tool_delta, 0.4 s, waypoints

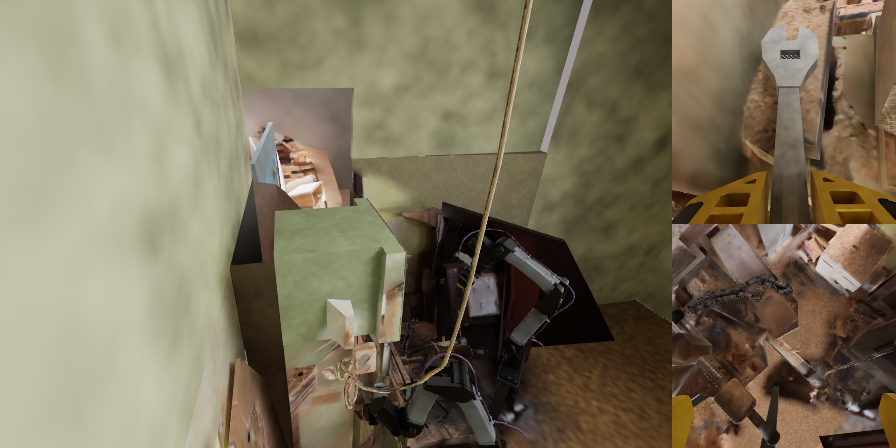R 558 819 1114, -41 86 29, 56 -1 83, 93. L 126 1150 755, -41 52 75, 91 20 36, 17. Camera 1201, 0 44 90, 100 0 0

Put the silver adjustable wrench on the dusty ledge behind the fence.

R500500500 L516511556494494484483
